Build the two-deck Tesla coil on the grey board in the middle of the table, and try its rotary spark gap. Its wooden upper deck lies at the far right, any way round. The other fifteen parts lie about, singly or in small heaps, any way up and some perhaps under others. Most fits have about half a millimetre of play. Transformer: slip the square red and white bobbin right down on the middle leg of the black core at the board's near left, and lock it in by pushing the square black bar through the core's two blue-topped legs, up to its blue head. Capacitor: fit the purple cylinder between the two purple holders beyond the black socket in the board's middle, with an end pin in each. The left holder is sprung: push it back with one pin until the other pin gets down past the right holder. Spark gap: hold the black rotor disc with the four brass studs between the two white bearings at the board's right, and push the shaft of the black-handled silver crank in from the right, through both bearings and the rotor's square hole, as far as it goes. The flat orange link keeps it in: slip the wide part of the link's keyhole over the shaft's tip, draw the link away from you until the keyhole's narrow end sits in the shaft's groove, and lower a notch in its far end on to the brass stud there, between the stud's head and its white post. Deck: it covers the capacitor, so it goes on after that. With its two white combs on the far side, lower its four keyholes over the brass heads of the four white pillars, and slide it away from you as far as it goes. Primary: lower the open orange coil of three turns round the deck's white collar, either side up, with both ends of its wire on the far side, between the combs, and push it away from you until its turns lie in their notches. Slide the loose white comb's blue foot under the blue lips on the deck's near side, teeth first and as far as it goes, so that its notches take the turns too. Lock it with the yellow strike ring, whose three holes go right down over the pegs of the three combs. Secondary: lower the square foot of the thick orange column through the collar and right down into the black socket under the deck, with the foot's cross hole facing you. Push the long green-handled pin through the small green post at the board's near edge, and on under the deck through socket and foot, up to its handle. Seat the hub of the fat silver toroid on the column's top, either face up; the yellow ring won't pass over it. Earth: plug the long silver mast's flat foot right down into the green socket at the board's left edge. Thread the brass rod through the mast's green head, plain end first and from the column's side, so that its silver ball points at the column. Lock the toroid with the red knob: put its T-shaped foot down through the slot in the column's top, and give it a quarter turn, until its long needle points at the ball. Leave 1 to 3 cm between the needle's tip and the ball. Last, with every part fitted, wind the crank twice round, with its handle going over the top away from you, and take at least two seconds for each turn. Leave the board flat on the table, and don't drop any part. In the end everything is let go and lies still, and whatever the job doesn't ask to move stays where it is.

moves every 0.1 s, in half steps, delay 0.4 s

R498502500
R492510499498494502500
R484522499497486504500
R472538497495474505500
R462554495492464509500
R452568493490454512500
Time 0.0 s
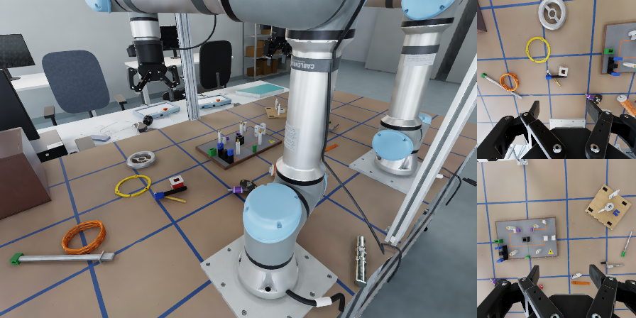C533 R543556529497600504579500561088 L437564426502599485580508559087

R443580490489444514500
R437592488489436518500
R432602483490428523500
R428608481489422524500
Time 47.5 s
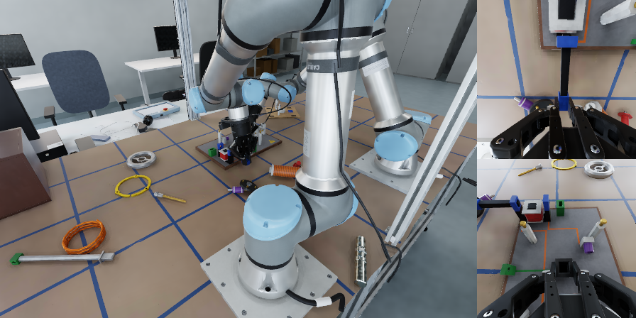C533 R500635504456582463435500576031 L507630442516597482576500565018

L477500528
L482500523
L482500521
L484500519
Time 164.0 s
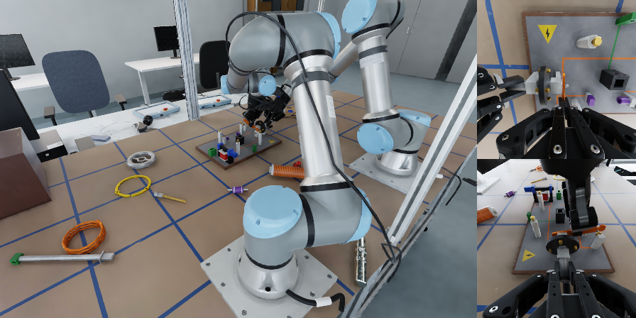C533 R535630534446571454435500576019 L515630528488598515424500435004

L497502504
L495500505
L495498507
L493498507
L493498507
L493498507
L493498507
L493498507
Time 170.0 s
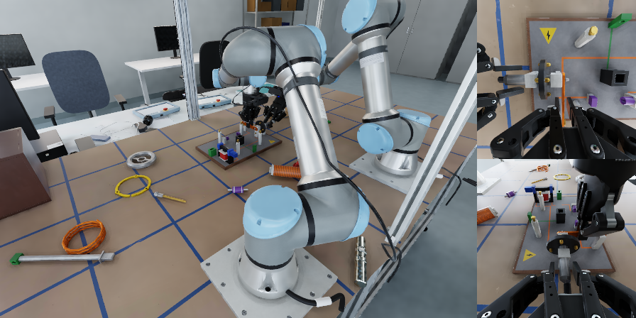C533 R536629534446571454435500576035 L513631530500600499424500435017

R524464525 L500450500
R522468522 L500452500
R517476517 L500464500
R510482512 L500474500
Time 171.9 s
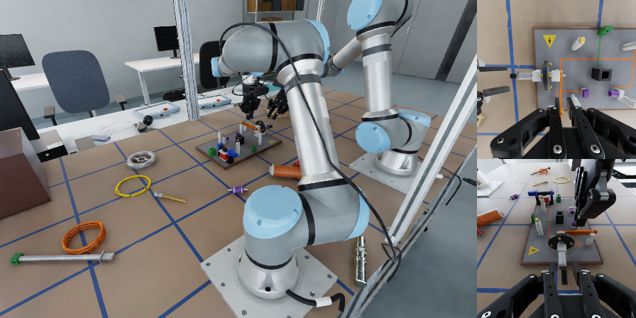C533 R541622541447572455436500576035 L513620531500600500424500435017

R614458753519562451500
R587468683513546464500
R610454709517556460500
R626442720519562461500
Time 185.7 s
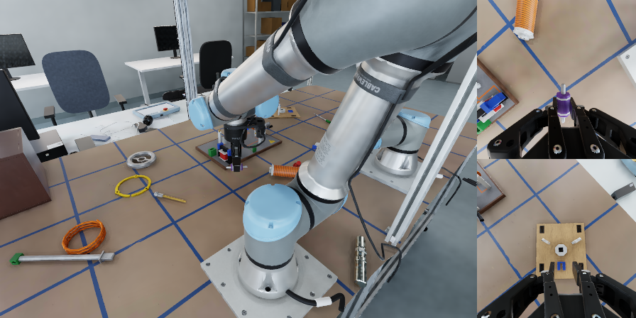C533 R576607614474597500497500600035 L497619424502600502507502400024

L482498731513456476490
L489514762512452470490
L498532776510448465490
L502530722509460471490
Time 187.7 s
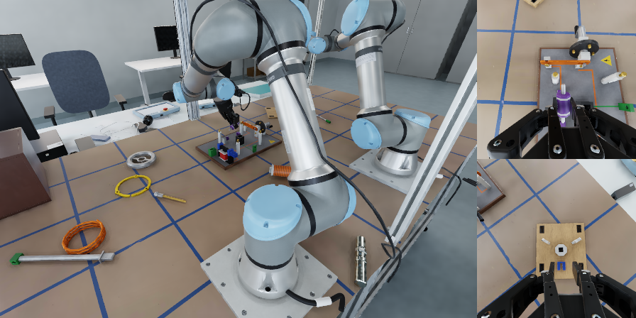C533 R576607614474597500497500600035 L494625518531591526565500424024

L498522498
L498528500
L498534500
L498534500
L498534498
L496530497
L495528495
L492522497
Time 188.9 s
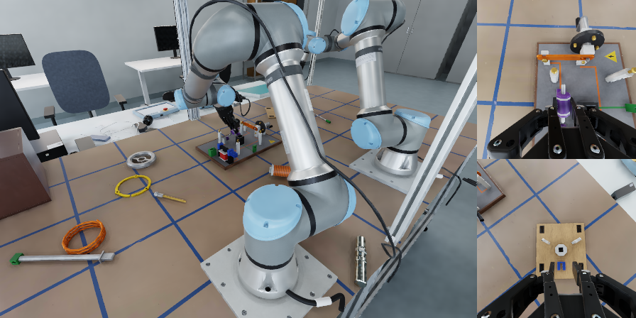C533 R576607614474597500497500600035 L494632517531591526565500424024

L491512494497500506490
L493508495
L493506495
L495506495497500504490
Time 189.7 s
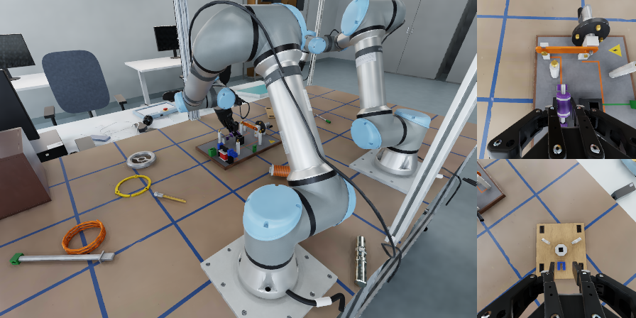C533 R576607614474597500497500600035 L493635516529592525565500424024

L494504497492500511490
L494504497490500512490
L494504497490500512490
L494504497490500510490
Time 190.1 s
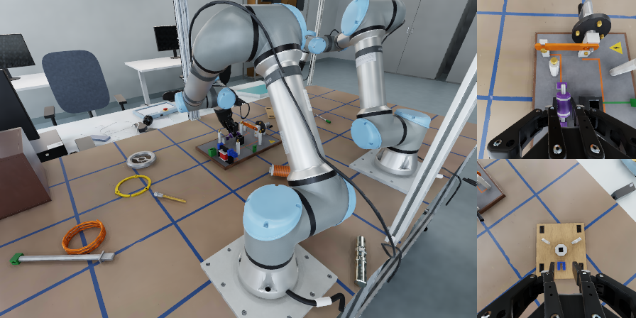C533 R576607614474597500497500600035 L492636516527593523565500424024

L494504497490500512490
L492504497490500512490
L494504497490500510490
L492504497492500511490
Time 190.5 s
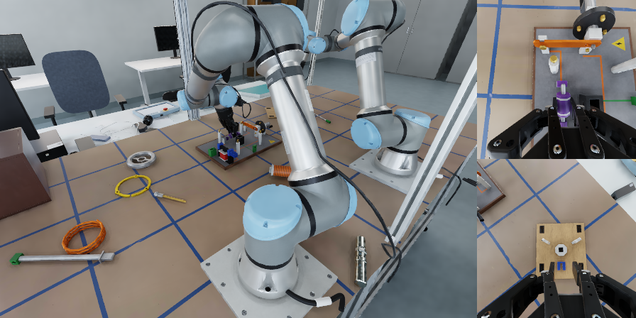C533 R576607614474597500497500600035 L492636515522596519565500424024

L492502497492500509490
L492502497495500507490
L492502497495500507490
L492502497495500507490
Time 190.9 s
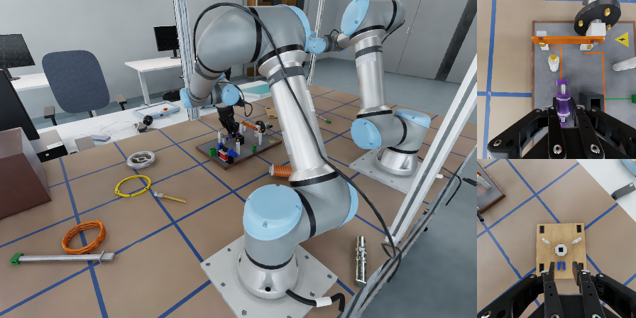C533 R576607614474597500497500600035 L491637515518597515565500424024

L492502497495500507490
L494502497497500506490
L496500497
hold
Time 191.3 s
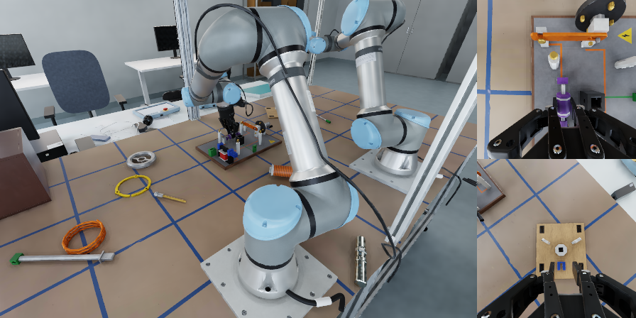C533 R576607614474597500497500600035 L490637514515598513565500424024

hold
hold
hold
L498500500497500504490
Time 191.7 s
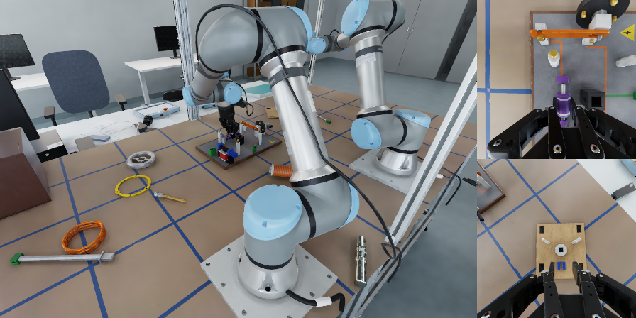C533 R576607614474597500497500600035 L490637514513598511565500424024

L498502500493500507490
L498504500490500510490
L500504502488500512490
L500506502487500514490
L500506502487500516490
L500508500487500516490
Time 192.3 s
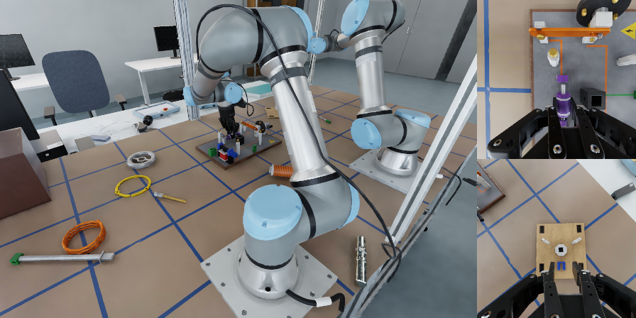C533 R576607614474597500497500600035 L490638514511599510565500424024

L500508500487500516490
L502506502490500512490
L504504503493500507490
L503504505
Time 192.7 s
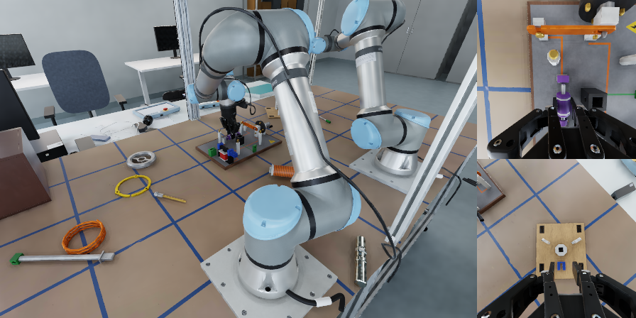C533 R576607614474597500497500600035 L490638514505600504565500424024

L505502505
L505502505
L505502505
L505502505
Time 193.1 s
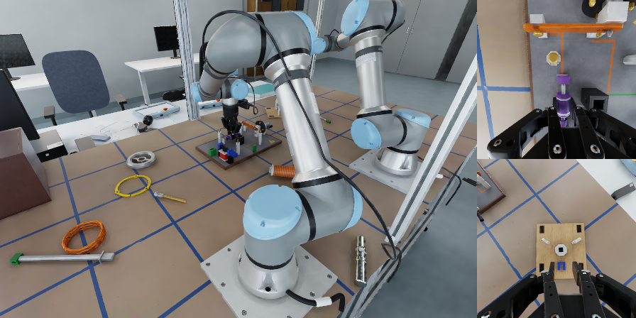C533 R576607614474597500497500600035 L490639514500600500565500424024

L505502505
L507502505
L507502507
L507500505
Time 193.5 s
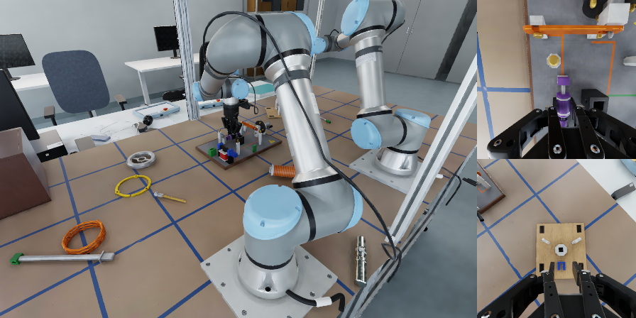C533 R576607614474597500497500600035 L490639514499600500565500424024

L505500505
L505500505
L503500505
L504500503
L504500503
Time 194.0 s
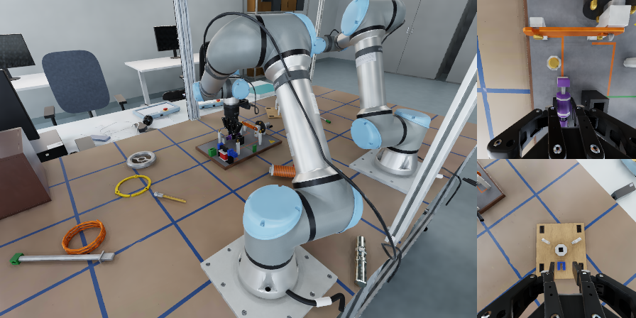C533 R576607614474597500497500600035 L491639515499600499565500424024

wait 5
L500500500500500500514
L500500500500500500514
L500500500500500500514
L500500500500500500514
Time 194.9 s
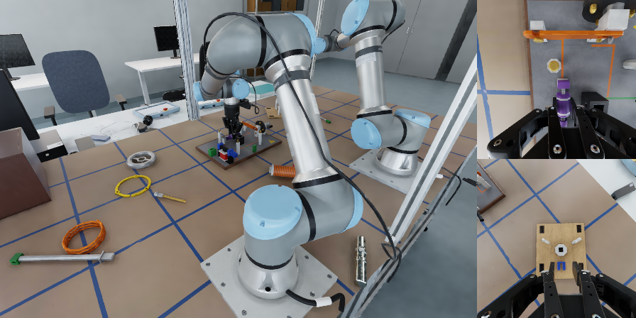C533 R576607614474597500497500600035 L491639515500600500565500424024

L500500500500500500513
hold
hold
hold
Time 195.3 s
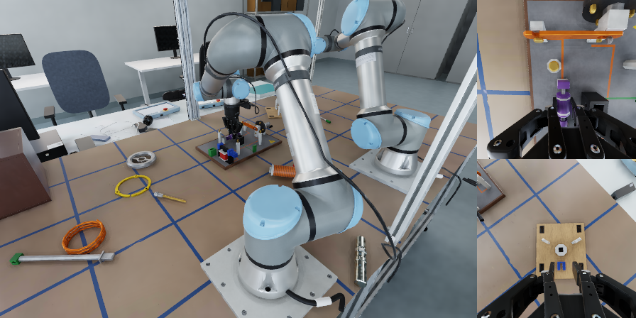C533 R576607614474597500497500600035 L491639515500600500565500424038

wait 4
L498488500
L498476500
L500464500
L500456500
L500452500
L500450500
L500450500
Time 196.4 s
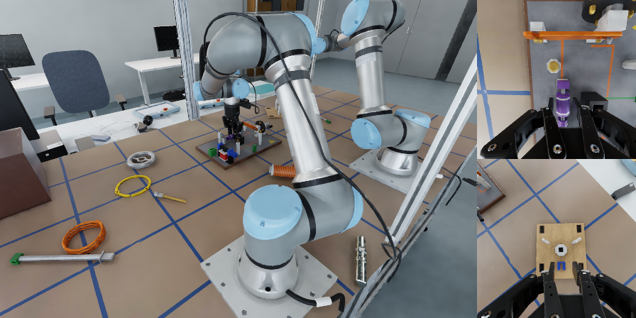C533 R576607614474597500497500600035 L491638515500600500565500424038

L500448500
L500448500
L500446500
L500450500
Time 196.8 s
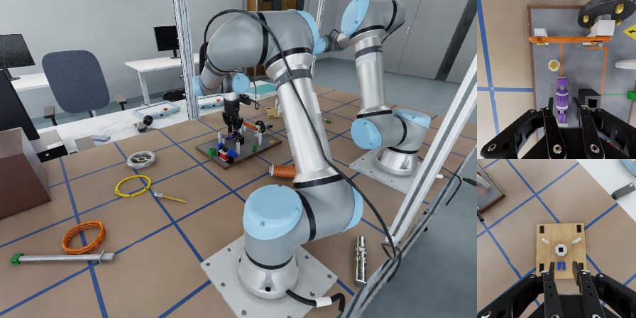C533 R576607614474597500497500600035 L491632515500600500565500424038

L500448500
L500450500
L500448500
L500448500
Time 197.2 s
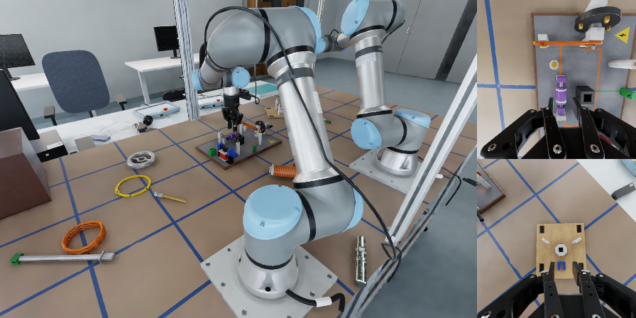C533 R576607614474597500497500600035 L491626515500600500565500424038

L500448500
L500446500
L500458500
L500470500
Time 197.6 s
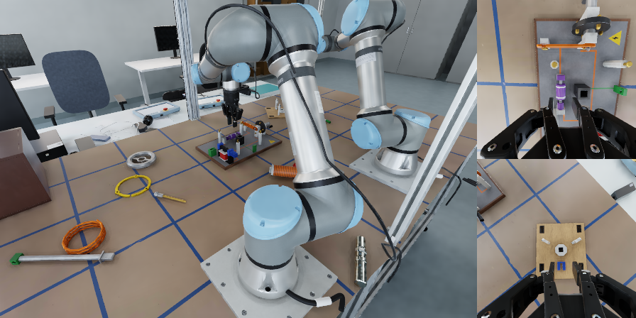C533 R576607614474597500497500600035 L491621515500600500565500424038

L500482500
L500490500
L500494500
hold
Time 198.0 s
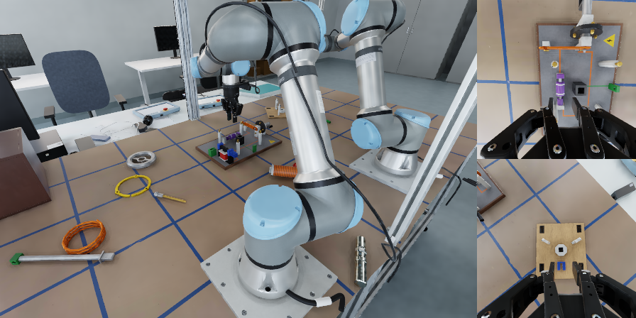C533 R576607614474597500497500600035 L491615515500600500565500424038

hold
hold
hold
hold
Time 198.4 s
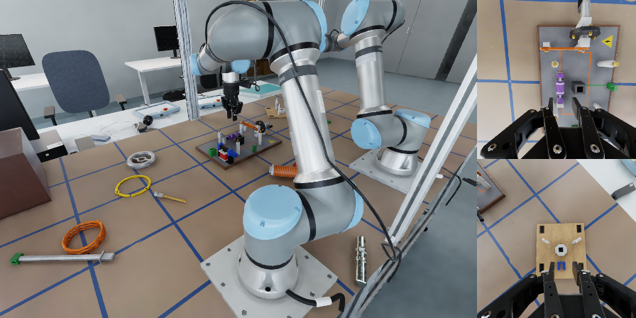C533 R576607614474597500497500600035 L491614515500600500565500424038

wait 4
L489502496
L456504486500494500500
L404504468500490500500
L342506443500482500500
L280506413500476498500
L313504423500480498500
L276506392500474498500
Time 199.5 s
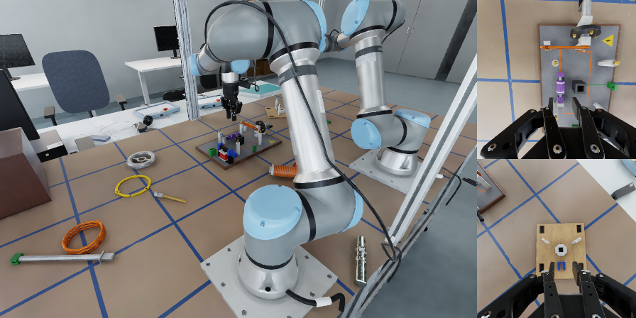C533 R576607614474597500497500600035 L488614514500600500566500425038

L242508355502468498500
L289506376502474498500
L254508333502468498500
L320506372502476498500
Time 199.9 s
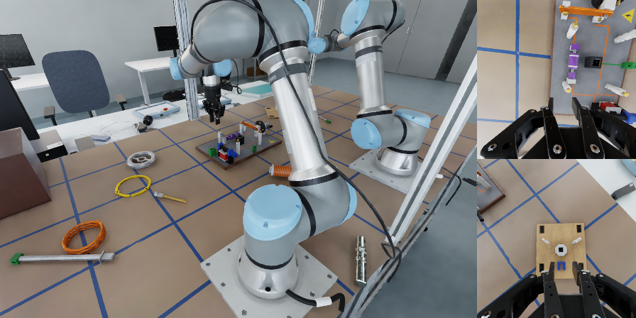C533 R576607614474597500497500600035 L465615505501600500572499431038

L284508322502470498500
L338504361500478498500
L302508303502470498500
L350504344500476500500
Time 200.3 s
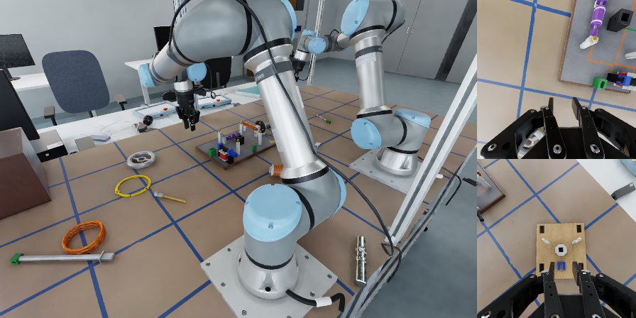C533 R576607614474597500497500600035 L437617488502600500580499441038

L320508284502470500500
L366506331502476500500
L342508272502470500500
L384506322502476500500
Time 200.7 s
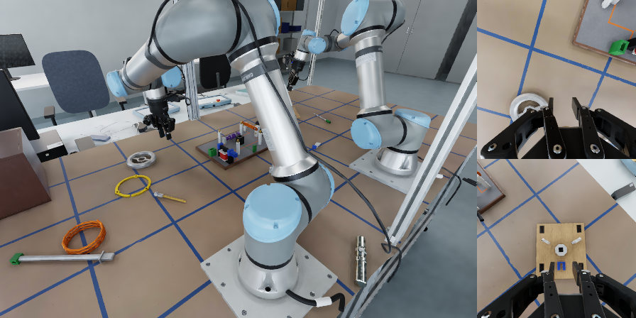C533 R576607614474597500497500600035 L414618469502600501587499450038

L368508264502470498500
L403506318502476500500
L394508265502470500500
L399510227504466501500
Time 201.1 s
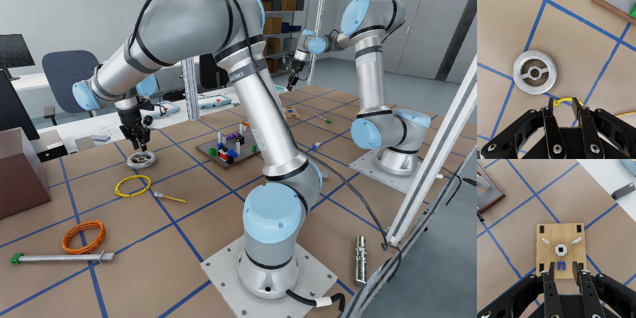C533 R576607614474597500497500600035 L396619445502600502592499460038

L421506274504472501500
L430508249504468501500
L447508246504468501500
L461506300502476500500
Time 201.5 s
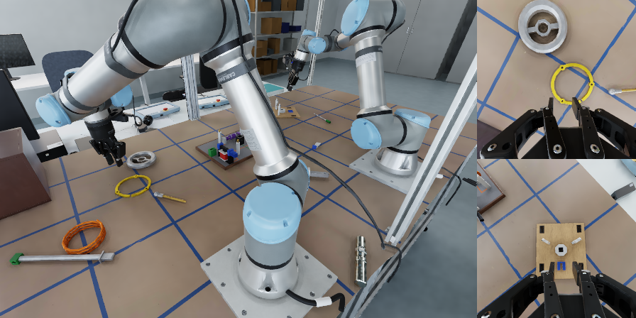C533 R576607614474597500497500600035 L383620419502600503596499471038

L472506298502476500500
L483506314502478500500
L490504330502478500500
L496504365502482502500
